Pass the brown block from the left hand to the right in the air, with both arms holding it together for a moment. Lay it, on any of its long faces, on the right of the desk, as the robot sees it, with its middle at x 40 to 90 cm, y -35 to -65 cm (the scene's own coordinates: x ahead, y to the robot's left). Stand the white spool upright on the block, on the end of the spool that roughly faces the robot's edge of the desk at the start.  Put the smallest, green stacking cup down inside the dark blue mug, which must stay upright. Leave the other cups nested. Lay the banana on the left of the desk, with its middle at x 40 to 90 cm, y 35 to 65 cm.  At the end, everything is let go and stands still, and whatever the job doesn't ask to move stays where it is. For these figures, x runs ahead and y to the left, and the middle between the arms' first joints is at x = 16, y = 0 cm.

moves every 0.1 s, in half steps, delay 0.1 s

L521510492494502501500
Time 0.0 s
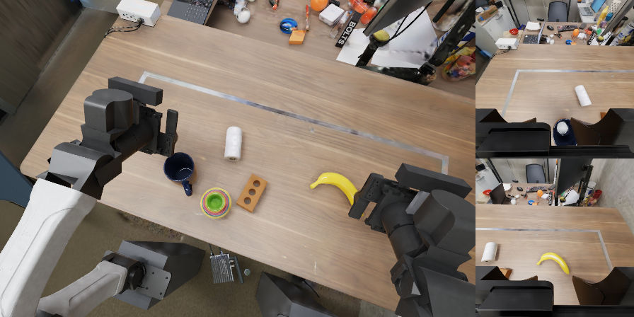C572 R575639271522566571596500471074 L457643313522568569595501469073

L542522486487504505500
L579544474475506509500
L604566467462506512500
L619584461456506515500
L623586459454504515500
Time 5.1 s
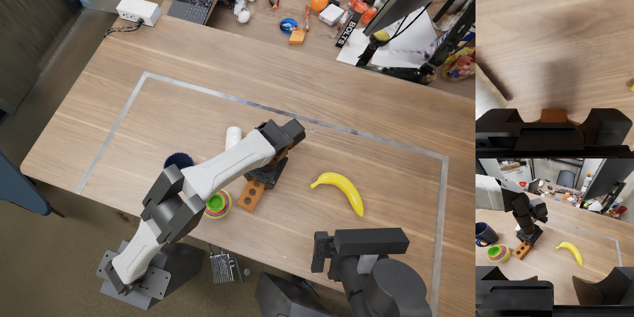C572 R550640250501563578599490506074 L517691291502600499588498452044

R449554428488476481500 L504450502507500491500
R469548448490488485500 L511412493512492481500
R484544462489496487500 L520374482517484474500
R500538478489506489500 L544356450516460466500
R509536487491508491500 L565362425512440461500
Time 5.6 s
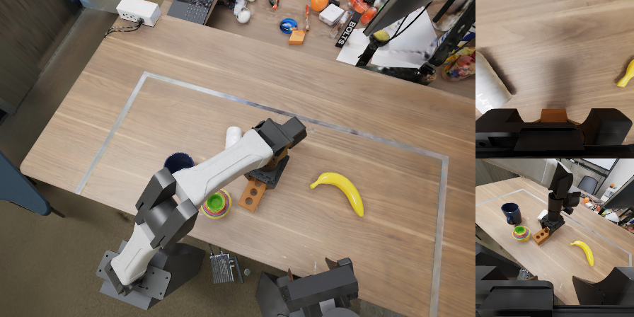C572 R538643239489563577594483528074 L518683290508600503589495455044

R513536491491510493500 L575384406504426462500
R511536491489506493500 L573402401498418466500
R507536493489504493500 L561416418497420470500
R507536493489504493500 L551422437499424472500
R505528492490502495500 L534432463501436476500
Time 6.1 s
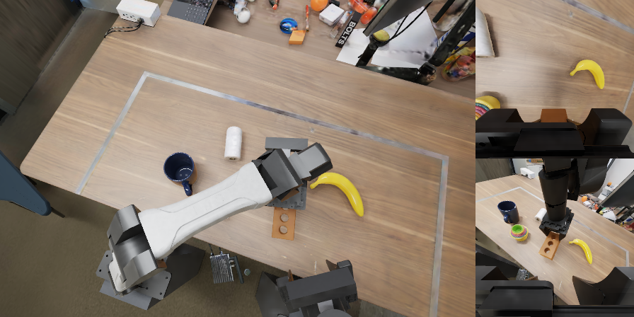C572 R539645238492564577595481525074 L534664270526596513596476489044

R502518496494502497500 L522440478502448480500
R500508498 L508456497504462486500
R500504500 L500466504505476490500
L493470509507484493500
L491470509507488493500
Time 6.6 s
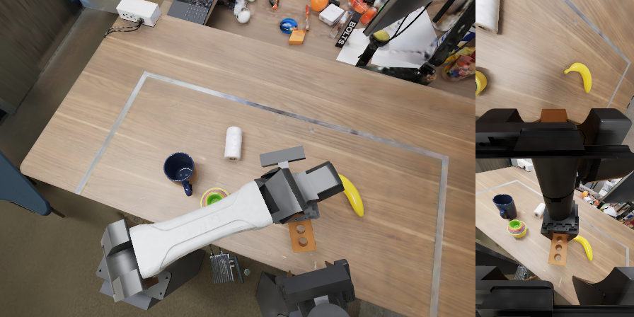C572 R539648237494566575595480524074 L539660265528594518595470511044

L491470507507492493500
L491468505507494493500
L494470503505496494500
L496482504
L498496502
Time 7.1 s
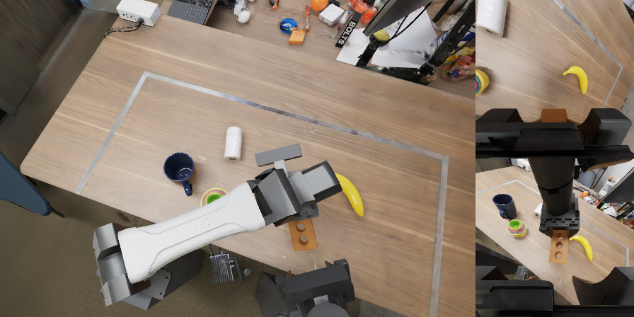C572 R539648237494566575595480524074 L538656266531593521593466513044

hold
hold
hold
R502508516506502497500
R502516534513504493500
R506524553523508490500
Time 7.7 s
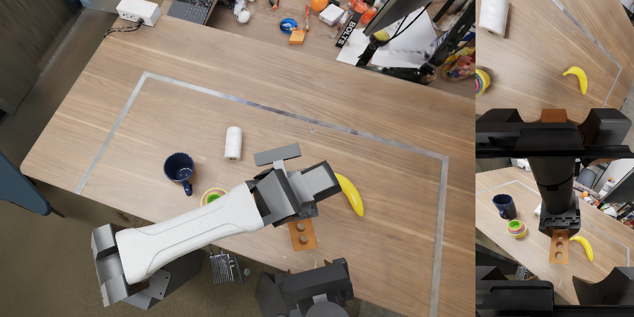C572 R539649239495565576595480524074 L538656266530593522593466514044

R511526562528510485500
R518526556528510483500
R519522550526508483500
R518516538522506484500
R515512528516504486500
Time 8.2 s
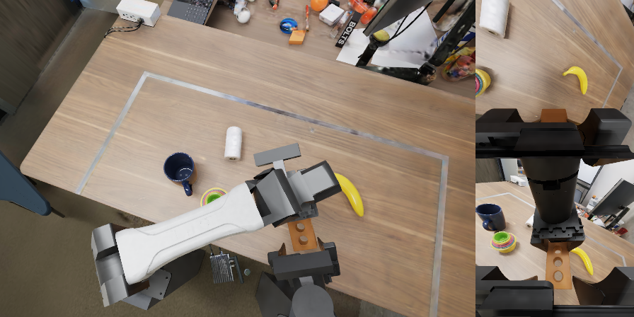C572 R538655251501550587595473515074 L538656266530593522593467514044

R514504516509504487500
R511498509505502490500
R510494505505502494500
R506494505504502496500
R506492503
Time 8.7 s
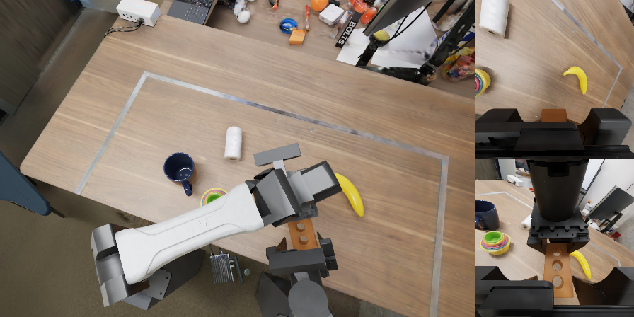C572 R539657254504547588594468513074 L538656266530593522593466514044

R506492503
R504492502 L502504500
R502494502 L502504500
R500496502 L502504500
L500506500
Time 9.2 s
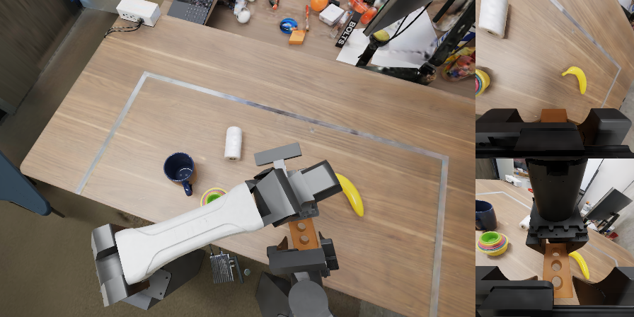C572 R540657254505546589593466512074 L538655266531593522593466513044

L500504500
hold
hold
R500498500500500500466
R500498500500500500466
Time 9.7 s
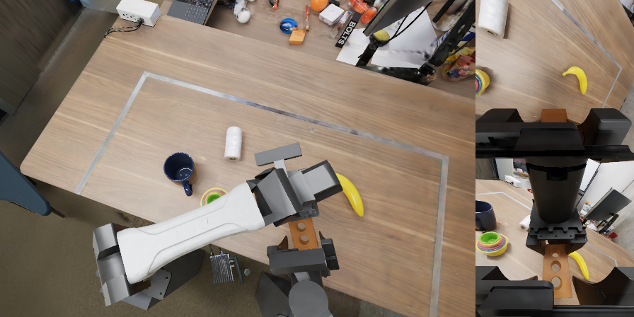C572 R540656254506545589593466511067 L538656266530593522593466514044

R500498500500500500481
hold
hold
hold
R498498500500500500506
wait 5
L500500500500498498531
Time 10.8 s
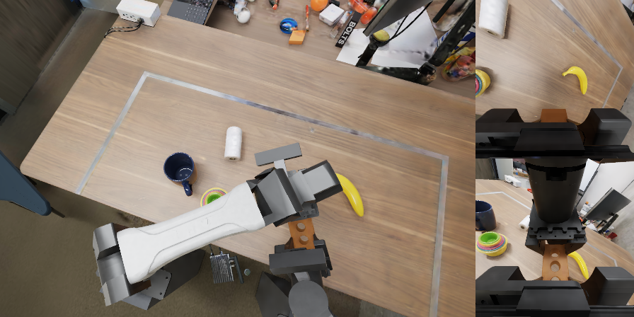C572 R540656254506545589593466511044 L538656266530593522593467513044

L500500500500498498531
L498502500500498500520
L496502498
L496502498
L496502498
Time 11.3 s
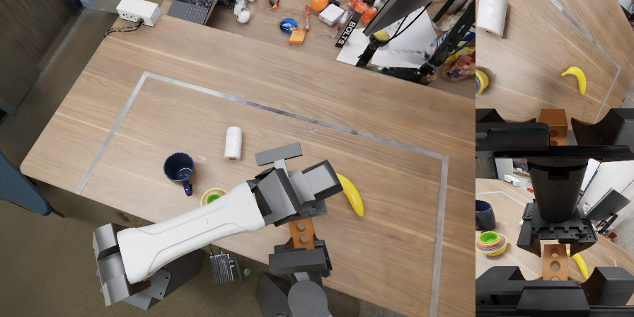C572 R540656254506545589593466511044 L539656266531593522593466514075

L487478493500500496500
L479454488501500492500
R525506497502500504500 L462440502501502490500
R549512493501502506500 L450426519503504488500
R590530486499504510500 L433462563506510497500
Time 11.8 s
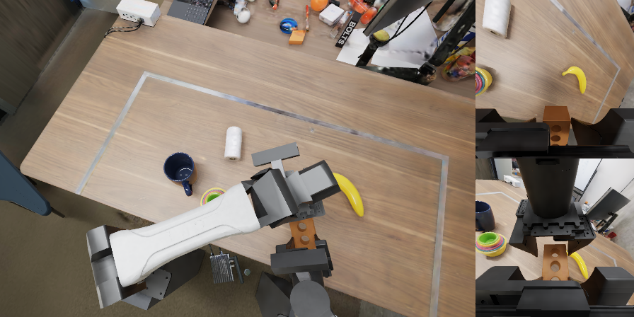C572 R542655254506544590594468510044 L537652266532592521592464514075

R621558477495504508500 L416506608511514511500
R662578469490516503500 L392544645515514526500
R646576470491502505500 L387560655517516532500
R611570482495480511500 L407566637515526532500
R598570489498470516500 L415578630510530533500
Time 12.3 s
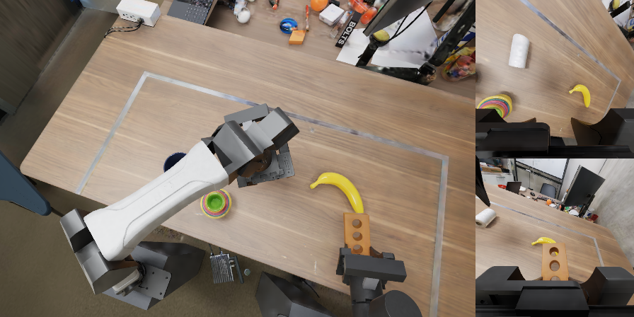C572 R576662248523546586596475488045 L521654289528593524594468512075

R596570490502468518500 L419570634511530531500
R602558491506472517500 L420556640513528528500
R603536497513476509500 L430540627514526524500
R612512504516482500500 L438536610512524521500
R580520507514482498500 L451526581510522517500
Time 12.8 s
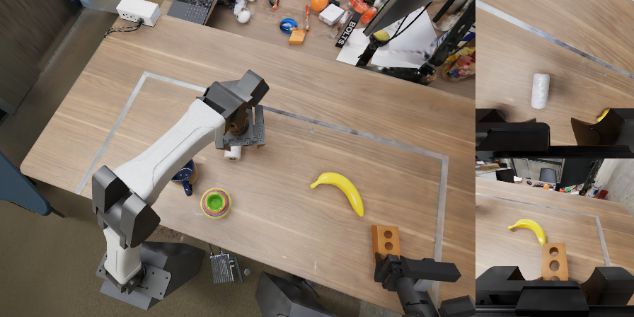C572 R601680243511556582599494491045 L506669314514596524599485501075

R548534507510482499500 L463518564508518515500
R519536506506484499500 L477508542507514511500
R510528505506486499500 L487500527507510507500
R510518505506490497500 L490498515506508505500
R511518505504490496500 L493496513504506502500
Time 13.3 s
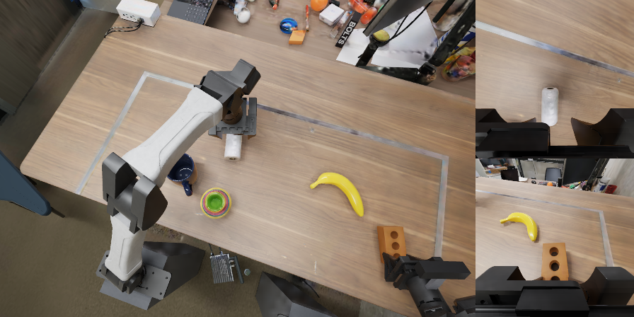C572 R608688243502555583600499498045 L501672322510596525599491494075

R510512503504494496500 L493496513504504502500
R508510499502496496500 L495496513
R507510495 L495498513
R507510495 L495500510
R507510495 L495504506
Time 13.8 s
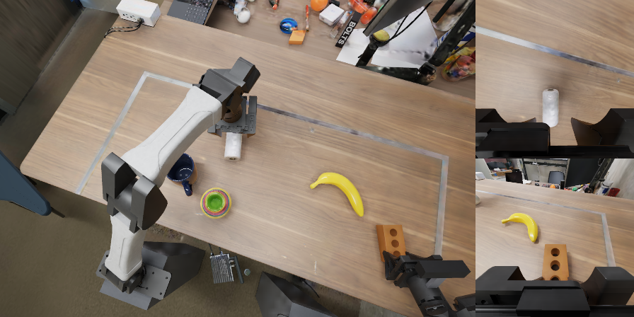C572 R608689244500553585600499501044 L500672324510596526599492492075

R507510495
R507510495
R505510492
R505510492
R505508492
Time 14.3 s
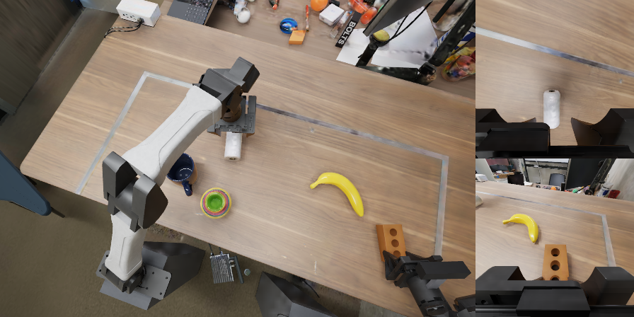C572 R608689244499552586600499502044 L500672324509596526599493491075

R505510492496502496500
R505508494
R503508492
R499510492
R499510492
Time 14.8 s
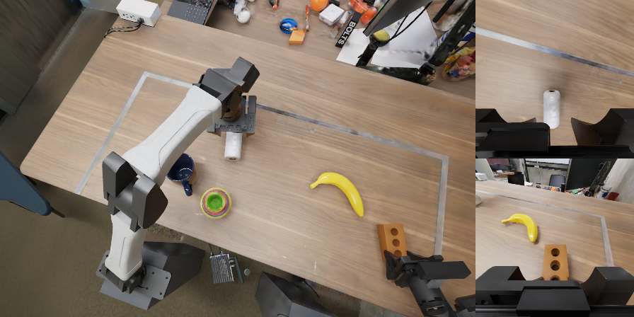C572 R609689245499551586600497503044 L500672324509596526599493491075

R499510492496502502531 L498518498496500504500
R499508492496502502531 L496538498493502507500
R492502497500500504519 L496564500489502511500
R485490510506498505500 L494580499487502513500
R487490511506498505500 L496576502489502511500
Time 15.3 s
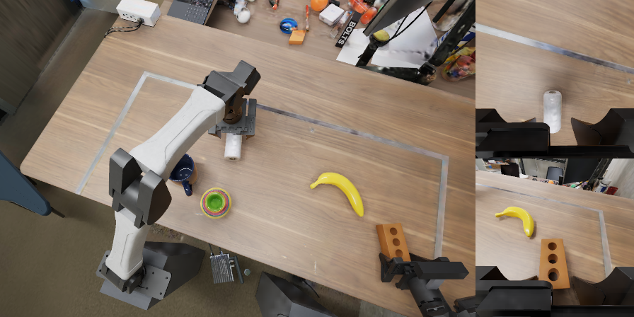C572 R611692242503555583600495500075 L499678324506597522600496492075

R487490509506498505500 L499564506493502509500
R489464507508502501500 L501546508
R491436507510506497500 L503534510
R498404504515510492500 L503518508
R504388498517512488500 L502510502
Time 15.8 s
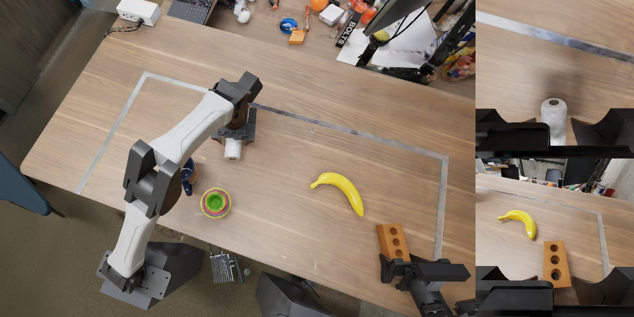C572 R610687242505554584600493498074 L499690325501598518600500491075

R510412447513508495500 L500508500
R519436397508504499500 L500508500
R540444390507498489500 L498508500
R559438406512488467500 L498508500
R559446434510484461500 L498508498
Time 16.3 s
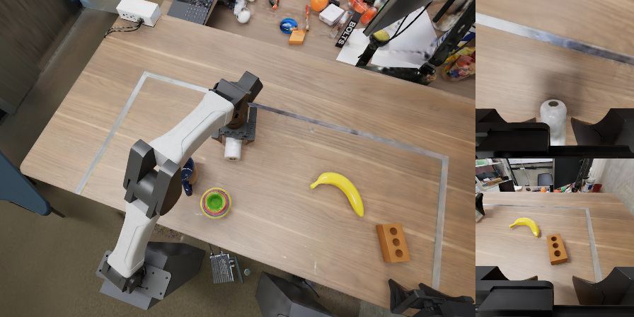C572 R606676224508553584599506487074 L500690325502598519600500491075

R556458452508484461500 L498508496
R547466479506486464500 L496506496
R539472492505490470500 L496506496
R530476501504494480500 L496506496
R528476501505496487500 L498506496
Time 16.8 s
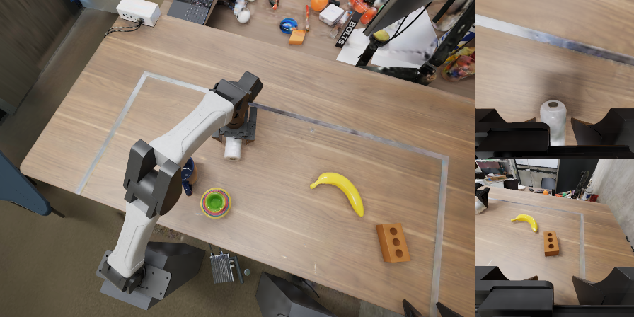C572 R611673216509550586600495493074 L499690326502598519600500491075

R526476501505498489500 L498504496
R526478501505500490500 L498502496
R518482502503500492500
R510490501
R506496501 L502496500
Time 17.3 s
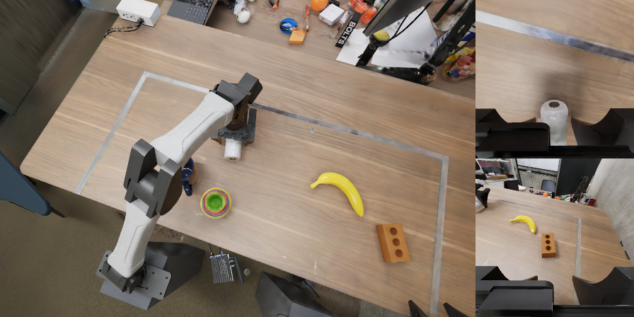C572 R613670216510549587599491494074 L499691325501598518600501491075

R504498500 L502496502
hold
L502496502
L502496502
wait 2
L502496500500500500460
L502496502500500500460
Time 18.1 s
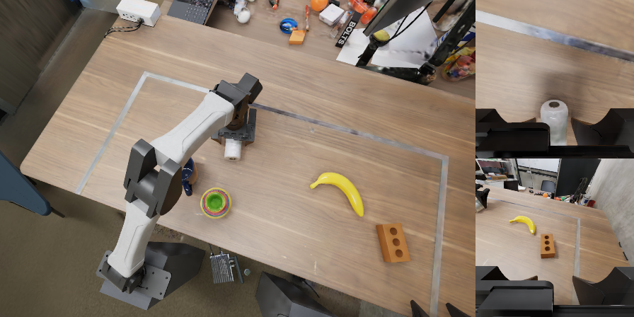C572 R614670216510548587599490494074 L499691325501598518600501491067

L502496502500500500460
L504496502500500498460
L504496502502500498460
L504498502502500498460
L506472505507500495490
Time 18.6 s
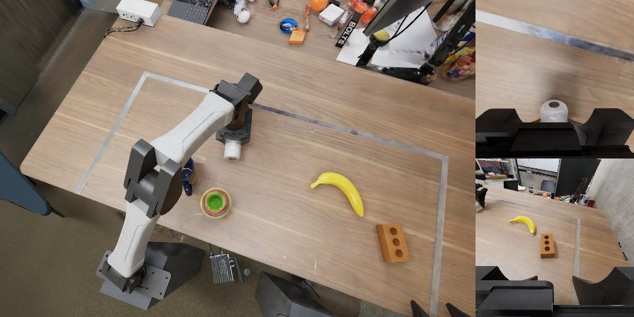C572 R614670216510548587599490494074 L499691325501598517600501491046

L507446509511500491490
L523414496520504484490
L540380486531508475490
L581378455542520462490
L622396419545530457490
L641430385541538458490
L639462372534540463490
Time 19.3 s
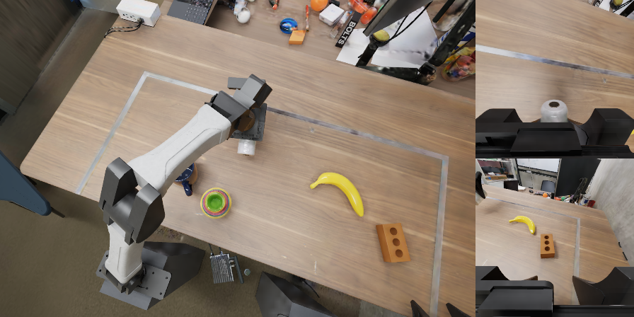C572 R614670216510548587599490494074 L514675322524588541596484477046

L626474377532538463490
L619470386534534463490
L615460388538534462490
L617454390540534462490
L612456392542534464490
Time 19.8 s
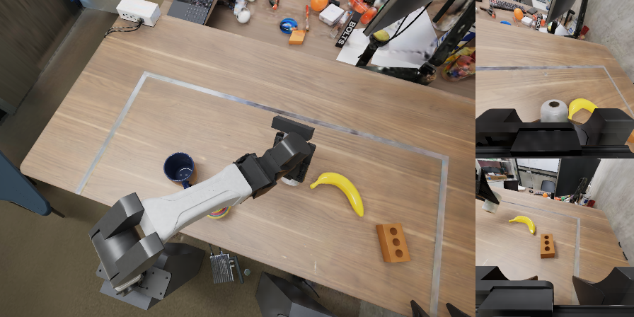C572 R614670216510548587599490494074 L547672300561561551578468445046

L610460395544534467490
L610472397544534469490
L610498399543534473490
L608528399542534480490
L612534399544534481490
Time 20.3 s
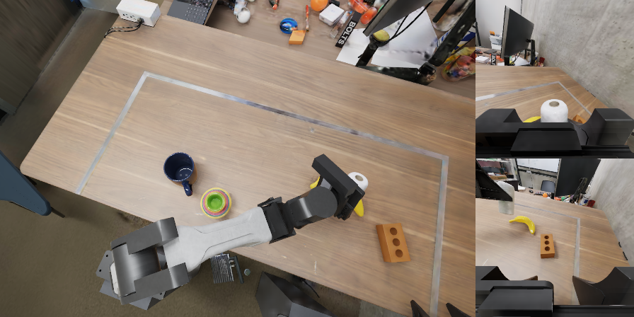C572 R614670216510548587599490494074 L577659279587518545548468419046

L621508401547536475490
L630476397550538467490
L626460399550538465490
L620464398548538467490
L587500419538532480490
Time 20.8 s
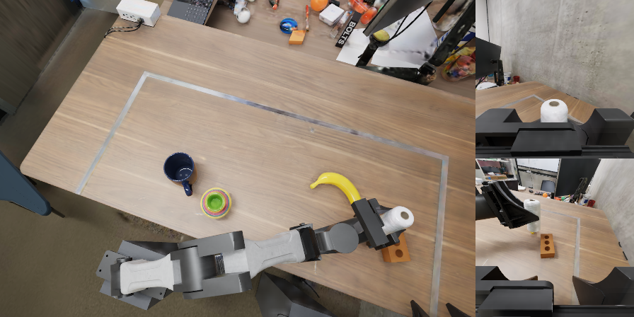C572 R614670216510548587599490494074 L603661261596488526524486404046

L557530438529524491490
L528542461518516500490
L513534475510510503490
L506520481506508503490
L506510481504508500490
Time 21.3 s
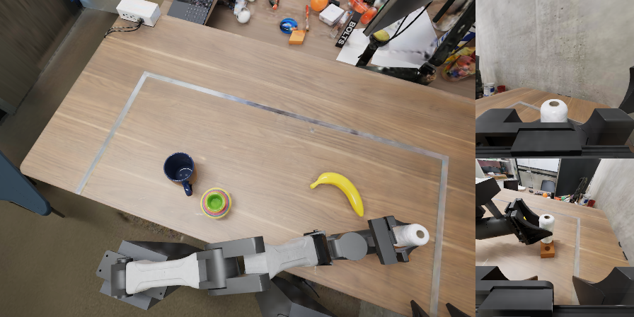C572 R614670216510548587599490494074 L613669254598483514514498401046

L504504480504506500490
L504504482504506500490
L502502482502506500490
L502502482502506500490
L502502482502506500490
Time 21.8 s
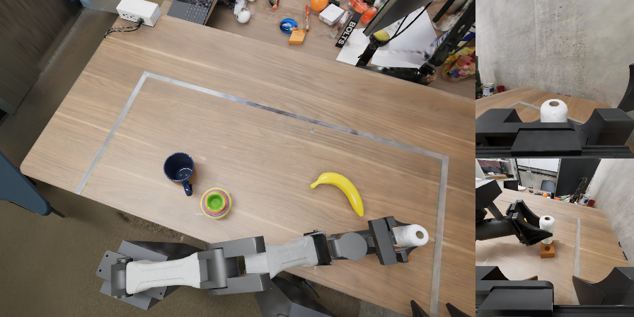C572 R614670216510548587599490494074 L613669254598483513513499401046

L502502482502506500490
L502502484
L504502486
L501500490
L501500494
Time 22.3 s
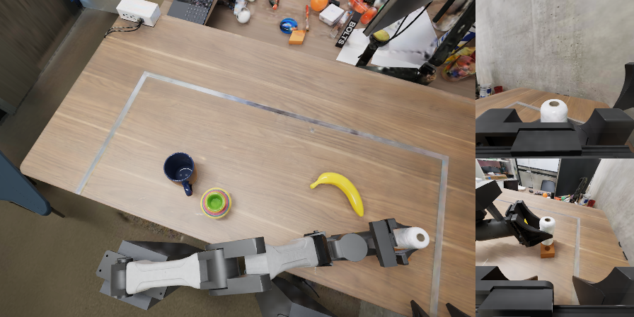C572 R614670216510548587599490494074 L613669252598483511511500401046

hold
hold
hold
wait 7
L500500502500500500529
L500500504500498500529
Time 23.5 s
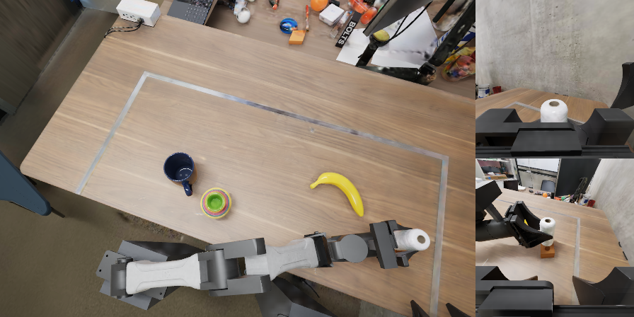C572 R614670216510548587599490494074 L613669251598483510510500401047

L500500502500500500528
L500500502500500500507
hold
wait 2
L478490500500498498500
L454478497
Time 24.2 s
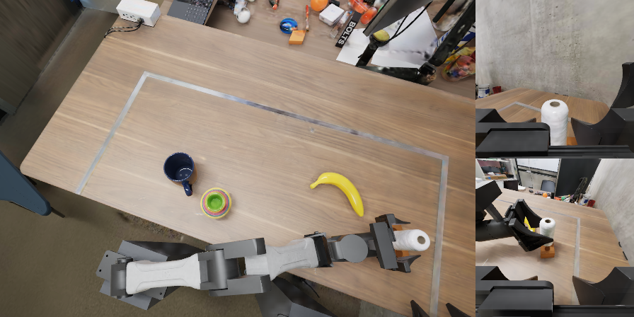C572 R614670216510548587599490494074 L613669251598482510510500401074

L424468496500498498500
L408430492501498492500
L389398500499494492500
L376392509496490500500
L359414523491484513500
